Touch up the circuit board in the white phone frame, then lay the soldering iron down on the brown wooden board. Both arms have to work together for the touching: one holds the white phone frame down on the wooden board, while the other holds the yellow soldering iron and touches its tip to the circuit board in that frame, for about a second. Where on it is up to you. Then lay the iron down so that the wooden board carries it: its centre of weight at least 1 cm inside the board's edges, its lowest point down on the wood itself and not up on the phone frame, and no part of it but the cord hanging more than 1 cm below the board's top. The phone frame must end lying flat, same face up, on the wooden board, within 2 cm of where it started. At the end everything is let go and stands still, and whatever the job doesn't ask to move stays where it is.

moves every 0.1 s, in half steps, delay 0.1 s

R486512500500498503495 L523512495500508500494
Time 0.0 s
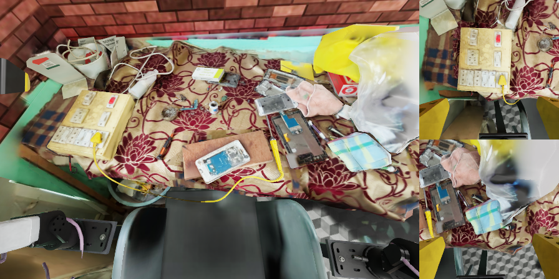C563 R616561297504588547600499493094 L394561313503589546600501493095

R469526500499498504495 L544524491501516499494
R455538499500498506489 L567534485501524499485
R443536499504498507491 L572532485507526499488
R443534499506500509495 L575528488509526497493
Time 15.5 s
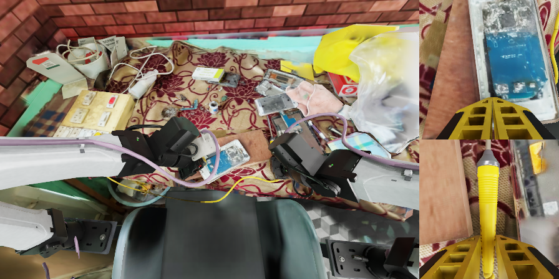C563 R551634294497589545600499508015 L492628295550584521539500408000

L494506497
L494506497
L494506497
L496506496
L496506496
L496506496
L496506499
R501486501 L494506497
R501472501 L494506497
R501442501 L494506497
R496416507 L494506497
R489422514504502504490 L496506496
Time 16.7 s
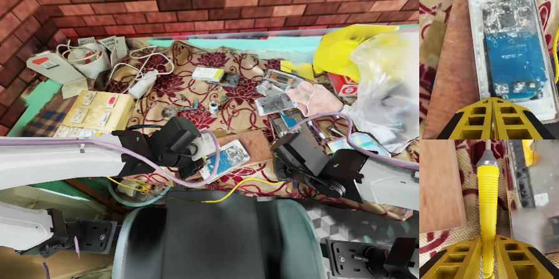C563 R554631292500591542600496509015 L492628295550584521539500408000

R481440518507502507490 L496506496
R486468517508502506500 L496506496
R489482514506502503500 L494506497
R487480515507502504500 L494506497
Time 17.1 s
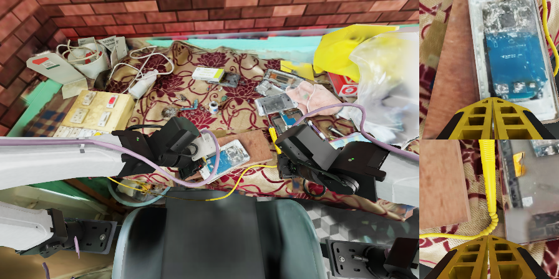C563 R553626292500591542600496509000 L492628295550584521539500408000

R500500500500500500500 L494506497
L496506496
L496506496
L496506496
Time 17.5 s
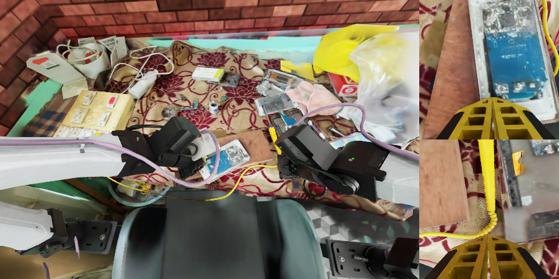C563 R553626292500591542600496509000 L492628295550584521539500408000

L496506499
R498502518492500500514 L494506497
R497502537480498500508 L494506497
R492504561466496500512 L496506496
R486508569458492499505 L496506496
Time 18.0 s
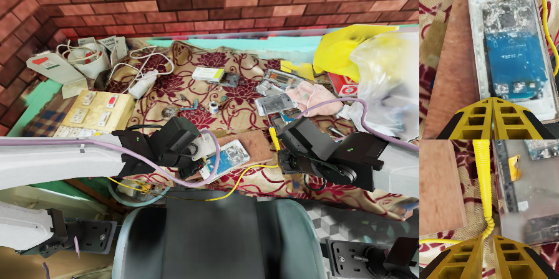C563 R554625298501593536600497506009 L492628295550584521539500408000

R488512542462490498505 L494506497
R491516523462488498510 L494506497
R496516510463488497509 L494506497
R494516517465488498505 L496506496
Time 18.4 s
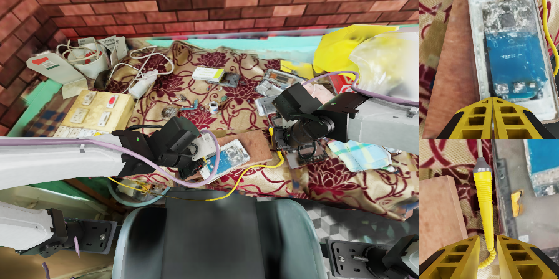C563 R552625307500597523600498508020 L492628295550584521539500408000

R497514517467492498500 L496506496
R500514503475492497500 L496506496
R497512497477492497507 L494506497
R497512494479494498507 L494506497
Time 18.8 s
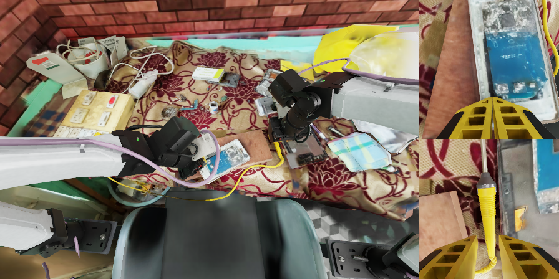C563 R552626312500599511599498511026 L492628295550584521539500408000

R497512503480496500500 L494506497
R498514507480496500500 L496506496
R498514507480496500500 L496506496
R497514506482496498500 L496506496
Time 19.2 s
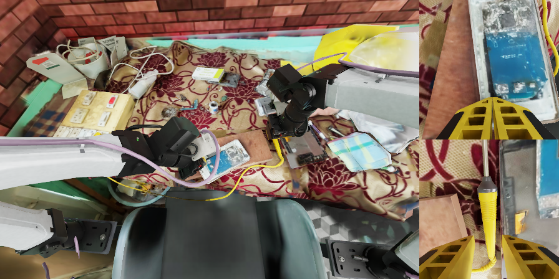C563 R552626315500600506599499512029 L492628295550584521539500408000

R499512499484496498500 L494506497
R500512492487496498500 L494506497
R500512489487498498500 L494506497
R499512490490498498500 L494506497
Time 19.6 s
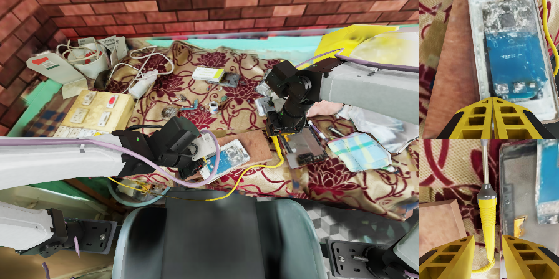C563 R552626316501600503599499513029 L492628295550584521539500408000

R497512494492498500500 L494506497
R497514494492498500500 L496506496
R497512494494498500500 L496506496
R499506496 L496506496
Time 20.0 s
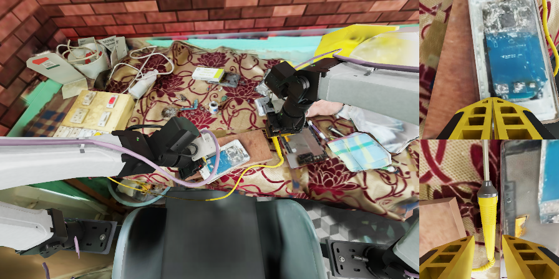C563 R552627315501600500599499513029 L492628295550584521539500408000

L494506497
L494506497
L494506497
L496506496
R500506500 L496506496
R500514500 L494506497
R500520500 L494506497
R500526500 L494506497
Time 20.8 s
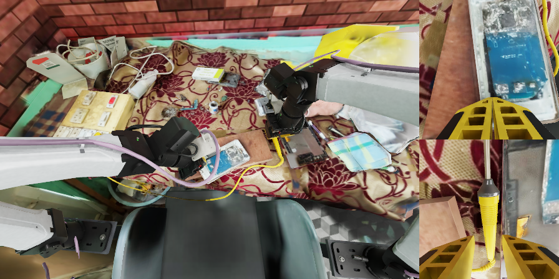C563 R551627315501600499599499514029 L492628295550584521539500408000

R501530499 L496506496
R501530499 L496506496
R499526499500500500494 L496506496
R497524500500500500494 L494506497
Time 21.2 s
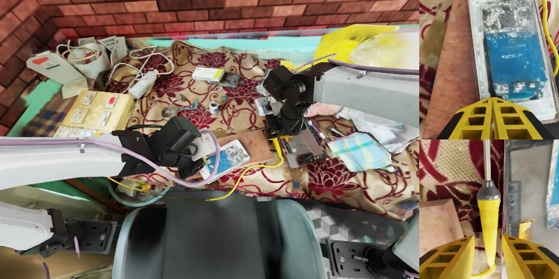C563 R551630315501600499599499514027 L492628295550584521539500408000

R496522499500500500494 L494506497
R497522497 L494506497
R497522497 L496506496
R499522496 L496506496
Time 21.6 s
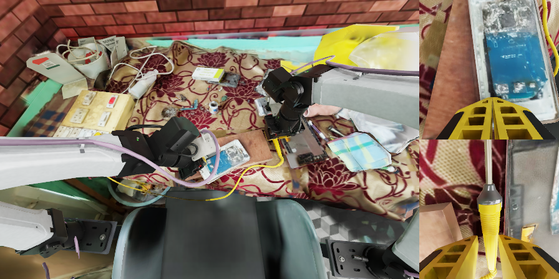C563 R551631315501600499599499514022 L492628295550584521539500408000

R499520496 L494506497
R500518494 L494506497
R499516496 L496506499
R499514496 L496506496
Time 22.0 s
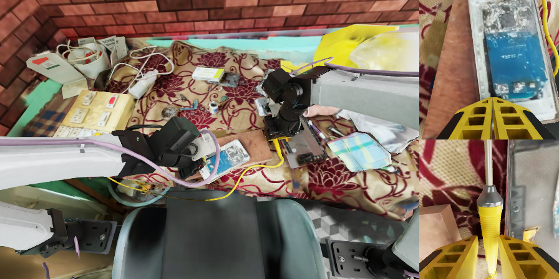C563 R551632315501600499599499514022 L492628295550584521539500408000

R499514496 L496506496
R501514496 L494506497
R501512496 L494506497
R500510497 L494506497
